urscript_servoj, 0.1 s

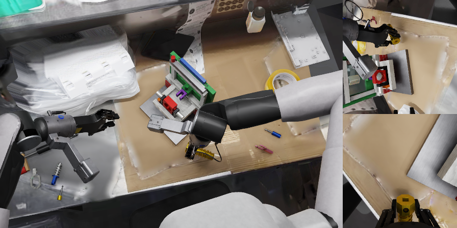R joints 81 38 -107 -113 127 53 -48, 299 -71 51, 3 8 -100, 76 -65 -3, 32. L joints -59 60 68 -93 12 -49 -46, 424 123 175, 9 -70 -71, -20 69 -70, 22. Camera 108 61 1099, 29 -10 -95, -34 -94 0
servoj([1.4088, 0.6676, -1.8752, -1.9772, 2.2116, 0.9231, -0.8362]) # right
rq_move(139) # right
servoj([-1.0317, 1.0435, 1.1848, -1.6162, 0.2145, -0.8489, -0.7952]) # left
rq_move(174) # left

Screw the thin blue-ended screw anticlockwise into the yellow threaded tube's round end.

servoj([1.4401, 0.7514, -1.7708, -2.0250, 2.2333, 0.8577, -0.7343]) # right
rq_move(255) # right
servoj([-0.9095, 1.1825, 1.1752, -1.5899, 0.2268, -0.9450, -0.6040]) # left
rq_move(175) # left
